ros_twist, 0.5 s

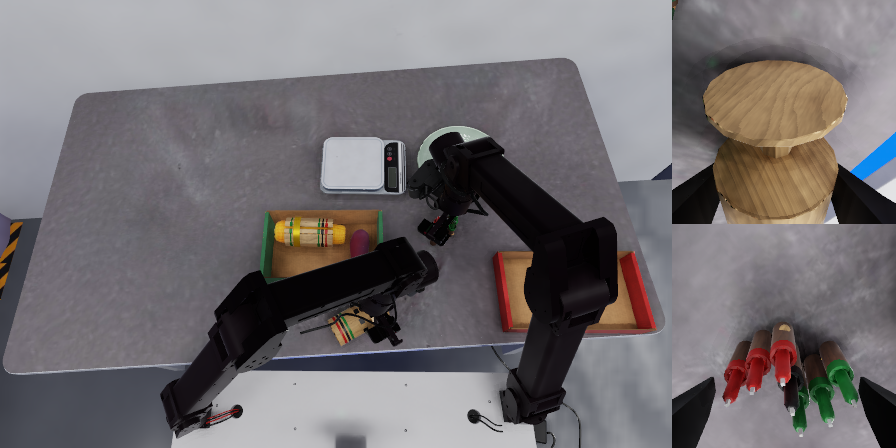R 360 -211 60, 0 0 -100, 77 -64 0, 86. L 168 -21 32, -14 26 -96, -88 -47 0, 57. Camera 0 -14 878, 41 4 -91, -2 -100 -5

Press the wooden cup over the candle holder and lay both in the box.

right_twist: {linear: {x: -0.001, y: -0.001, z: -0.030}, angular: {x: 0.00, y: 0.00, z: 0.00}}
right_gripper: {position: 0.088}
left_twist: {linear: {x: 0.000, y: 0.000, z: 0.000}, angular: {x: 0.00, y: 0.00, z: 0.00}}
left_gripper: {position: 0.046}
